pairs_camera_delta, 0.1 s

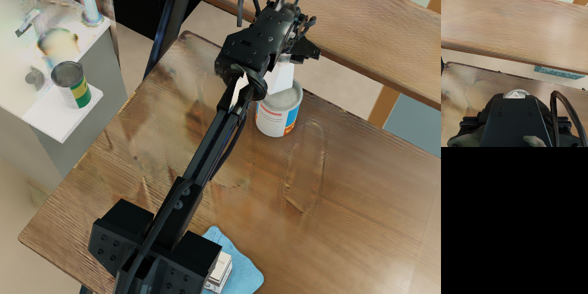R 83 -130 731, 18 -3 98, 94 30 -16, 26. Camera 765, 0 -46 -89

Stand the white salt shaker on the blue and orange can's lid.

position x=+5 y=+5 z=+5 rotation rx=-0.1 ry=+0.1 rz=+0.5 grip=-26
